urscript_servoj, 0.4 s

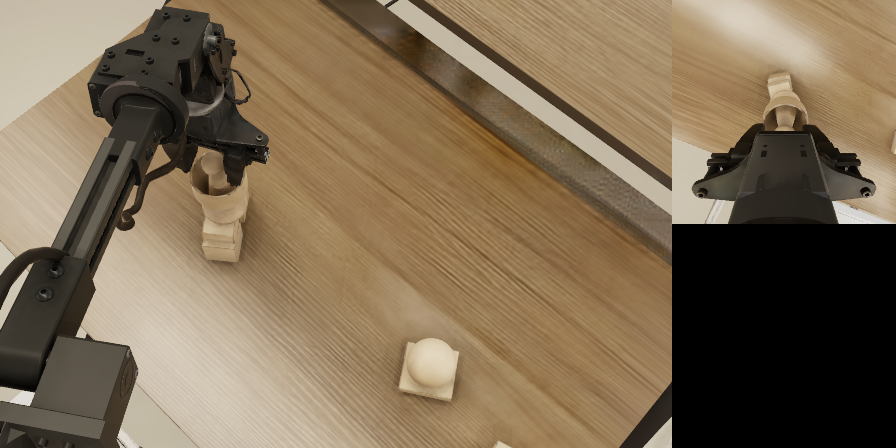R joints 33 9 5 1 76 6, 278 175 127, 0 0 -100, 43 -90 0, 33. Camera 85 -139 748, 32 29 -90, 67 -74 0
servoj([0.5702, 0.1527, 0.0847, 0.0201, 1.3249, 0.1065])
rq_move(90)

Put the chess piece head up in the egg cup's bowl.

servoj([0.5664, 0.1385, -0.0140, 0.0196, 1.4434, 0.1049])
rq_move(54)
